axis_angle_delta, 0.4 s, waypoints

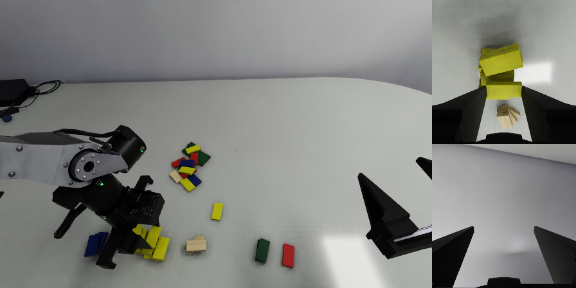R 236 -238 230, 98 21 -3, -21 97 -12, 88. L 224 150 43, -4 -26 -96, 99 -16 0, 41. Camera 56 5 474, 70 3 -71, 1 -100 -3

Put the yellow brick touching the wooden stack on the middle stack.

left position: -0.6 0.7 0.0; rotation: 0.00 0.01 -1.00 2.0; gripper: 3.0
